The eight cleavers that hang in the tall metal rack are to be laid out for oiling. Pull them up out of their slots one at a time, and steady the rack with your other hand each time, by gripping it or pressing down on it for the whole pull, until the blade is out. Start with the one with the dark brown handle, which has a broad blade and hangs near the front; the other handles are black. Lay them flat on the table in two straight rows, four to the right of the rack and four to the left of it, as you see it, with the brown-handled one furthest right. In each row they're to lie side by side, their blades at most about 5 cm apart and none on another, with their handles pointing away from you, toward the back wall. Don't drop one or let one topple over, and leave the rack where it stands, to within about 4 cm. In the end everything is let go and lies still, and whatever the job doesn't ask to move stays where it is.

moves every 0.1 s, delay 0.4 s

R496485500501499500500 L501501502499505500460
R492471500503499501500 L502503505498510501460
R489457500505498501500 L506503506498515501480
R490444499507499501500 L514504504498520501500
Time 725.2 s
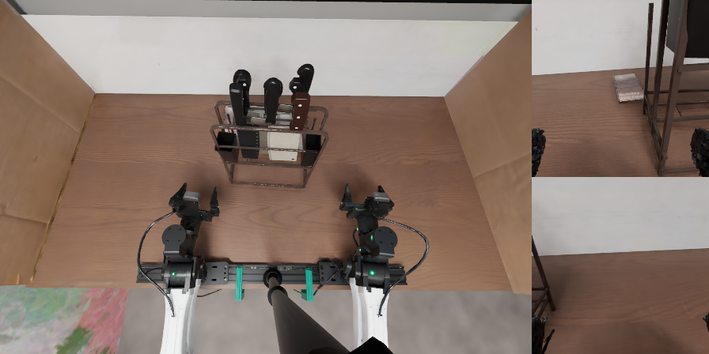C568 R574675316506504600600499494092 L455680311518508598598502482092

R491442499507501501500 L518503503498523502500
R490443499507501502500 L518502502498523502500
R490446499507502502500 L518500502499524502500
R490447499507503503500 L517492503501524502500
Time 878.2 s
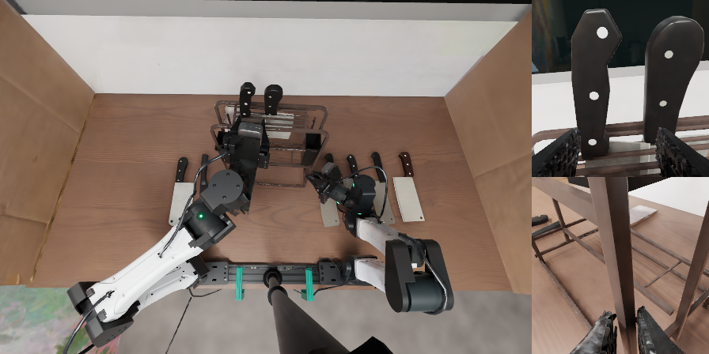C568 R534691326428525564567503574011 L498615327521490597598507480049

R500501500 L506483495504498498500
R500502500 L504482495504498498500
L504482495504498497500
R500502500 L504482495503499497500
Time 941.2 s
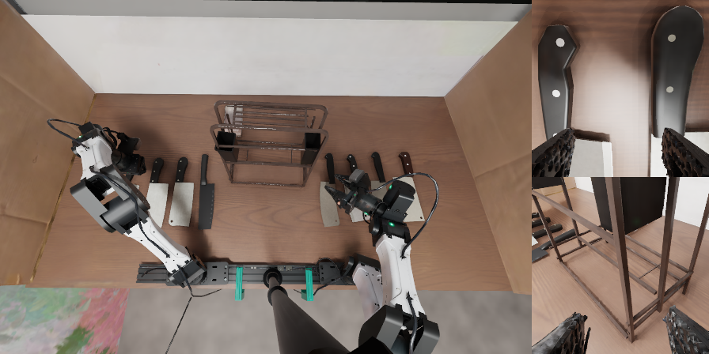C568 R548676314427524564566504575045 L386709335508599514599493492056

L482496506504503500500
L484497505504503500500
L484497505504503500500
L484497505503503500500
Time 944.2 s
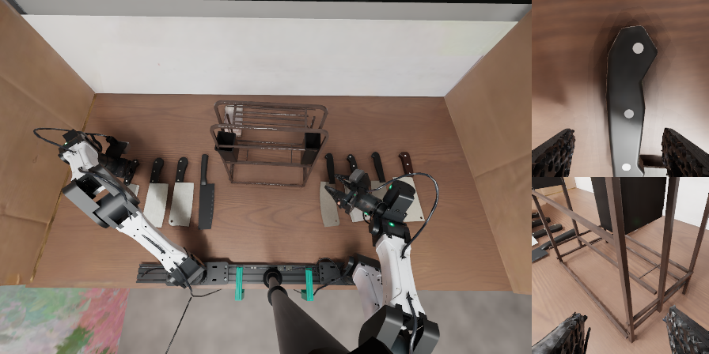C568 R548676314427524564566504575045 L371717336509598517599494484056

L506512494
L506510495
L506509495
L505509495
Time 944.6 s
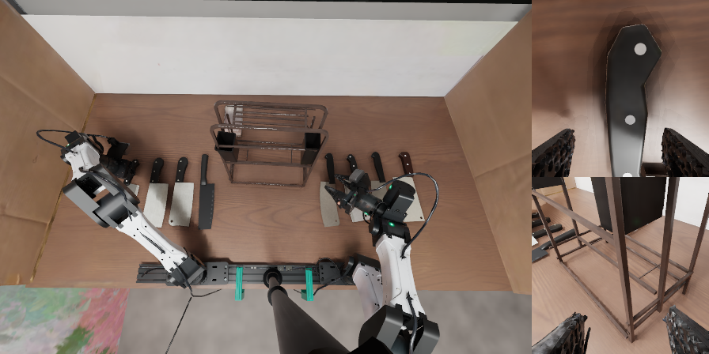C568 R548676314427524564566504575045 L371719336509598517599494484056

L505509495499500499493
L505507496499500499493
L503504497
hold
hold
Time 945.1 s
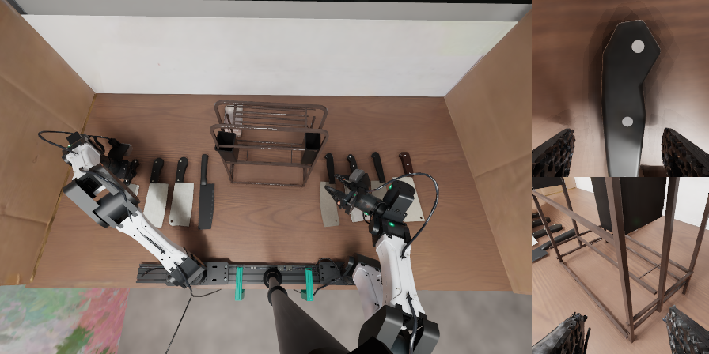C568 R548676314427524564566504575045 L372720336509598517599493484055

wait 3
L500498501
L500498500
L500498500
L500498501500500500460
L500497501500500500460
L500497501500500500472
L500497501500500500472
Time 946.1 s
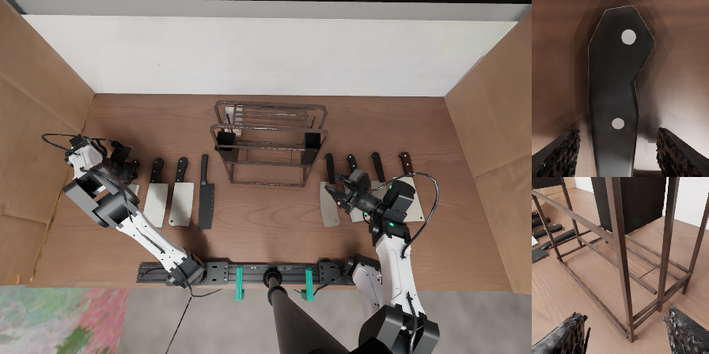C568 R548676314427524564566504575045 L373722335510598516598492484050

L500497501500500500472
L500497501
L499497501
L499497502
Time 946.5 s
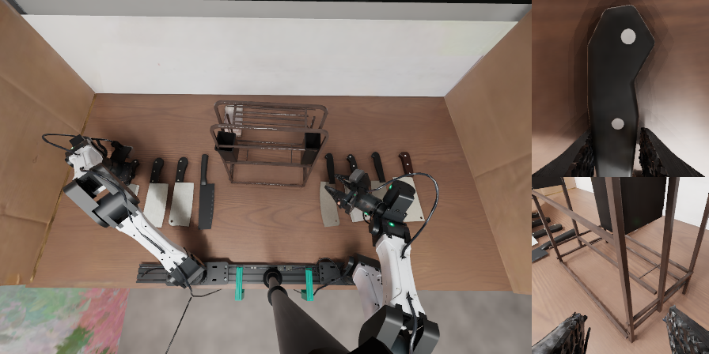C568 R548676314427524564566504575045 L373722335510598516598492484029

L499498502
L498497502
L498497502
L498498503
L498498503
L498499502
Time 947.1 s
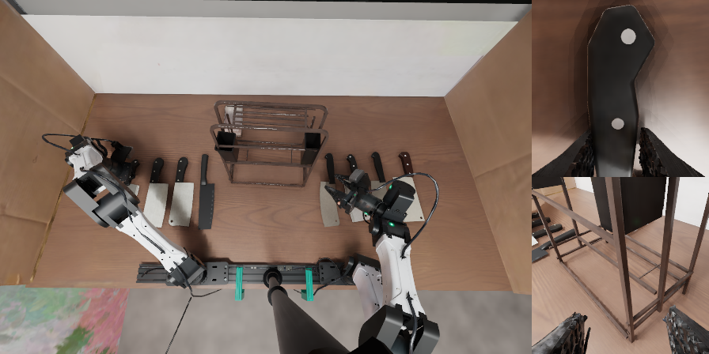C568 R548676314427524564566504575045 L373722335511598515598492484029

hold
hold
hold
L500496501
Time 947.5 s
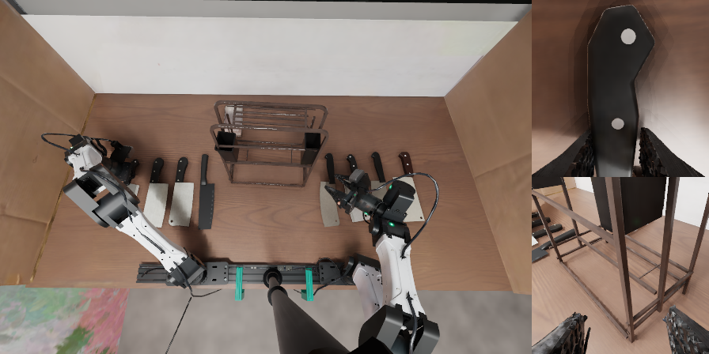C568 R548676314427524564566504575045 L373722335511598515598492484029

L500492500
L501491501500496500490
L502492501500492500490
L502494501501488501490
L502495501500485501490
L503498500500489501490
L505501497499493501490
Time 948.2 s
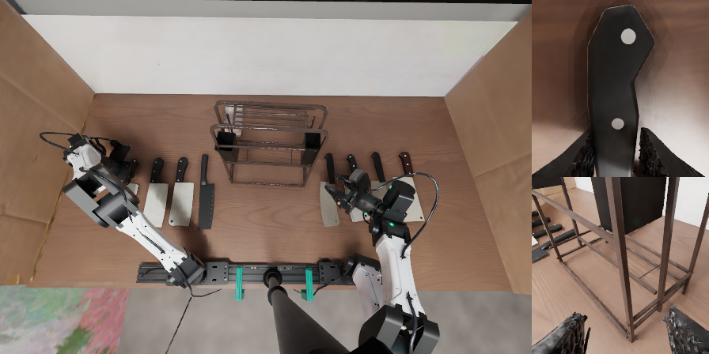C568 R548676314427524564566504575045 L373721335511598515599492485029

L505502496499496501490
L505502495499497501490
L504500496
L504499496
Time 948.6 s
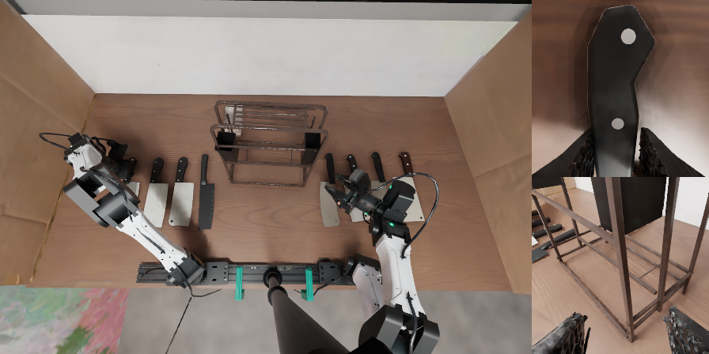C568 R548676314427524564566504575045 L372721336509598518600491496029

L504499496
L505499495
L505499495
L505499495
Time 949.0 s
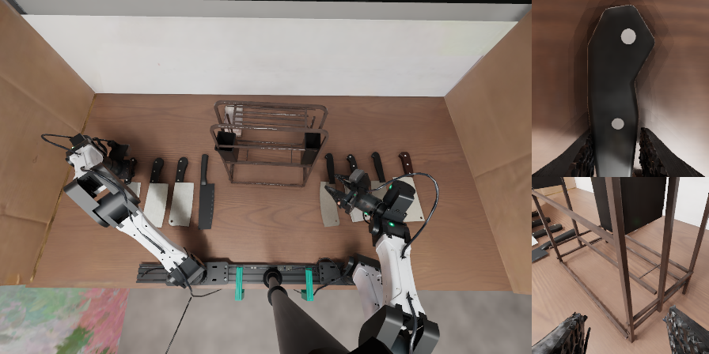C568 R548676314427524564566504575045 L372722336509598518600491498029

L503499496
L502498498
L501498499
L500498500
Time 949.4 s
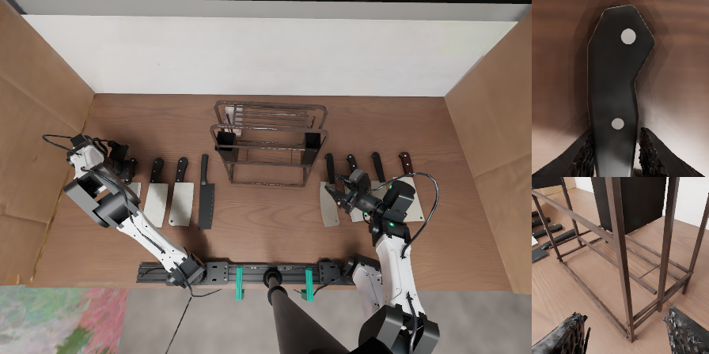C568 R548676314427524564566504575045 L373722336508598518600492499029

hold
hold
L500498500500500500514
L500498500500500500507
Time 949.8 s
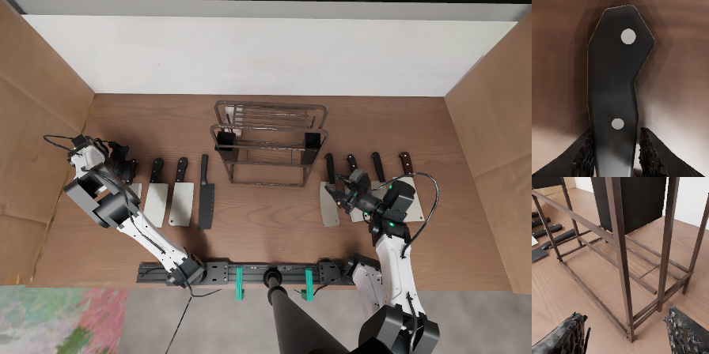C568 R548676314427524564566504575045 L374722335508598517600492499029

L500498500500500500505
hold
hold
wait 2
L499500501500500500517
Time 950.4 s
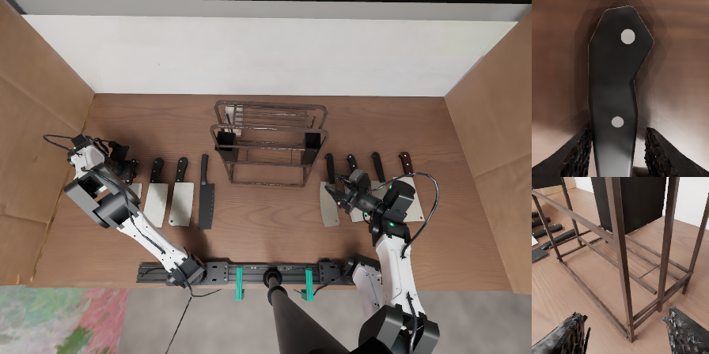C568 R548676314427524564566504575045 L374722335508598517600492499036

L499500501500500500517
L499500501500500500508
L498500501
L498500502
L498500502
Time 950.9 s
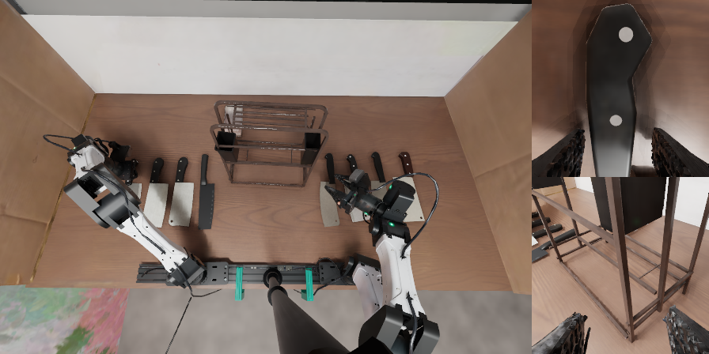C568 R548676314427524564566504575045 L374722335508598517600492499048

L498500502
hold
L500488501
L500475500
L498465501
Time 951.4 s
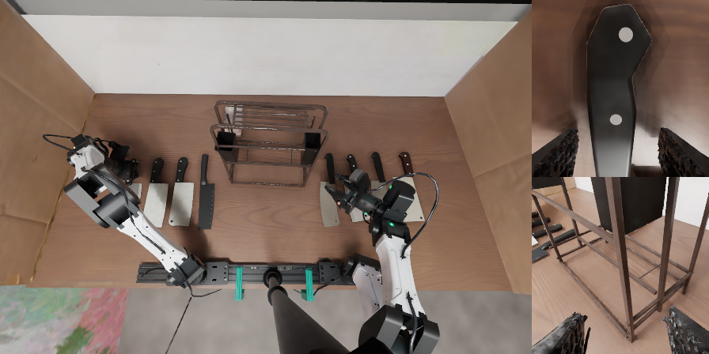C568 R548676314427524564566504575045 L374721335508598517600492499052

L496458503502501502500
L493451500503501503500
L491447496504501504500
L487442488504500503500
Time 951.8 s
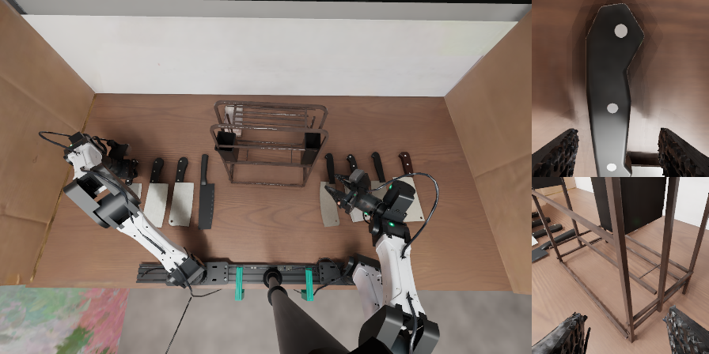C568 R548676314427524564566504575045 L374718334510598515599490500052

L483439482503501503500
L478438477503500503500
L477439476504501503500
L483461485504502503500
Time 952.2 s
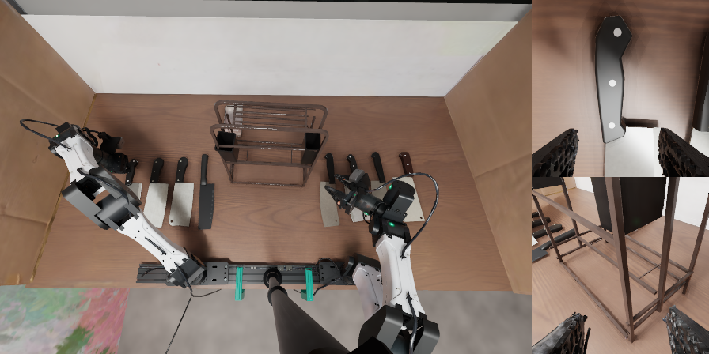C568 R548676314427524564566504575045 L375704334510598514599490499052

L488486495503503502500
L497506498
L499508499
L499508499
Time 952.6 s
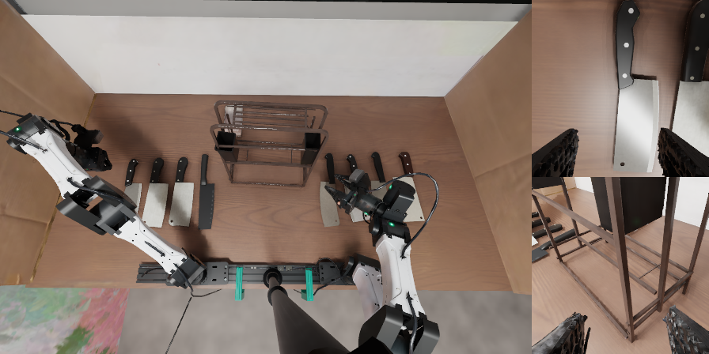C568 R548676314427524564566504575045 L370682327508598516600492501052

L499508499
L499508499
L498508499
L499508499
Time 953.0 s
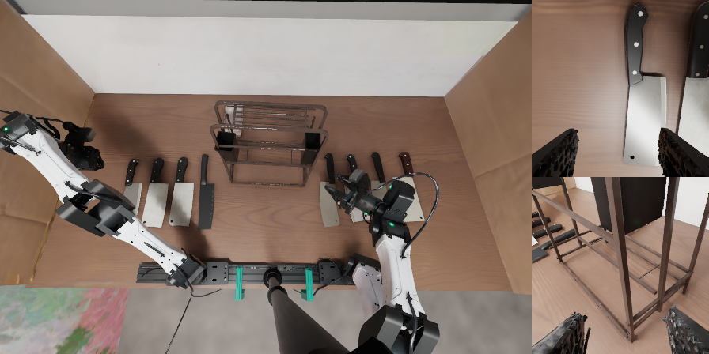C568 R548676314427524564566504575045 L368679326506598518600494499052

L499507500
L500504500
hold
hold
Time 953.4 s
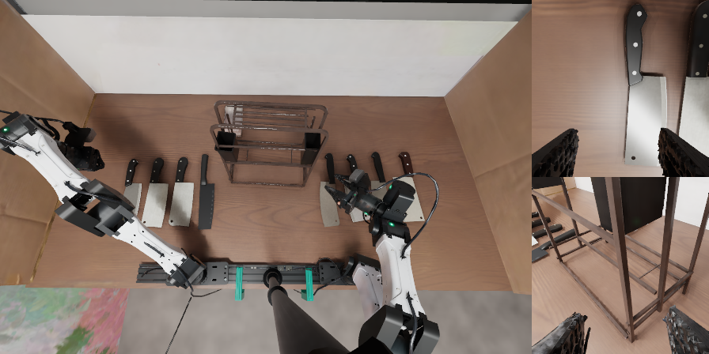C568 R548676314427524564566504575045 L368680326507598518600494498052

hold
hold
hold
hold
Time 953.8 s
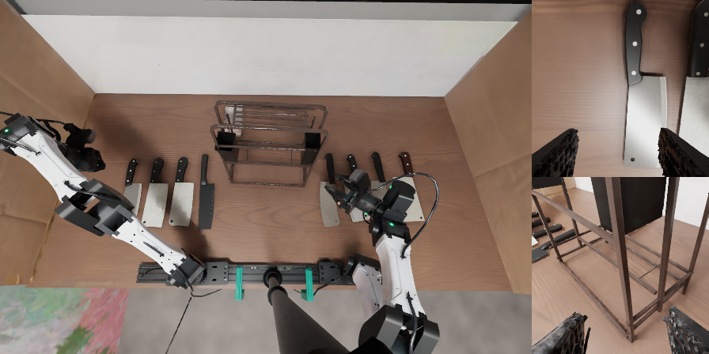C568 R548676314427524564566504575045 L368681326508598517600492498052

hold
hold
hold
hold
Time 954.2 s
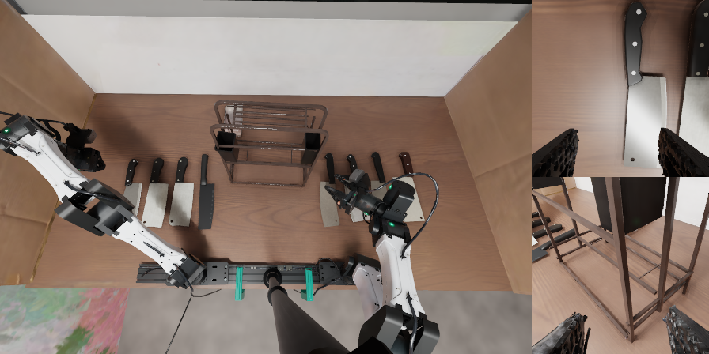C568 R548676314427524564566504575045 L368681326508598517600492498052

hold
hold
hold
hold
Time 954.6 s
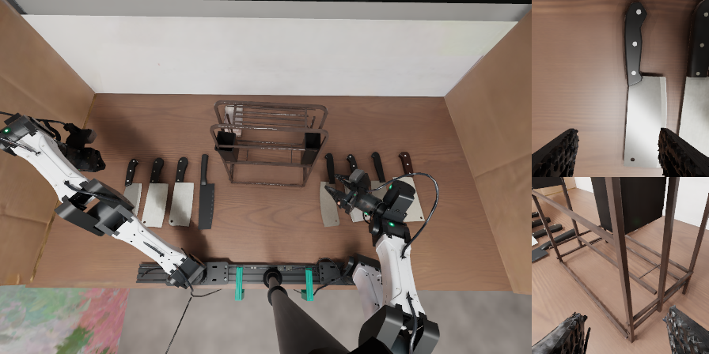C568 R548676314427524564566504575045 L368681326508598517600492498052

done
